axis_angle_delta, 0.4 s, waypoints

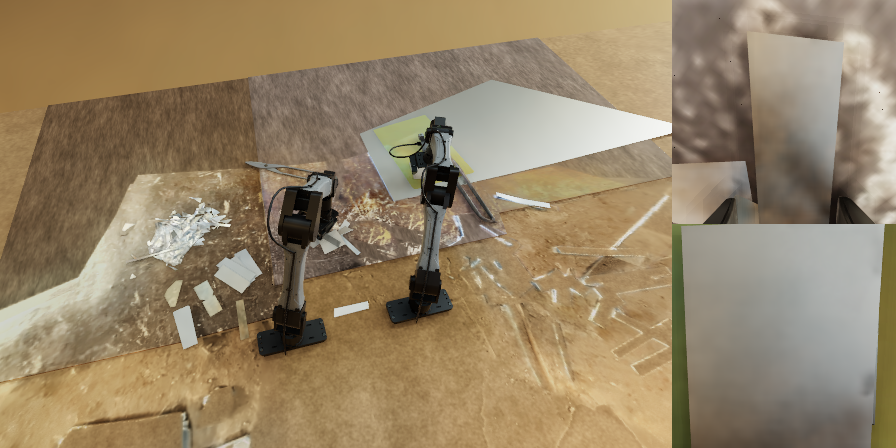R 522 -423 38, 27 -4 -96, -13 -99 1, 90. L 337 30 15, -7 5 -100, 62 -78 -8, 36. Camera -450 184 1130, 58 -15 -80, -24 -97 0

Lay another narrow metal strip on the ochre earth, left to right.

right position: 0.0 0.2 -1.4; rotation: 0.40 0.92 0.00 1.8; gripper: 8.9
left position: 0.0 0.3 -0.6; rotation: 0.98 0.17 -0.05 0.9; gripper: 2.2
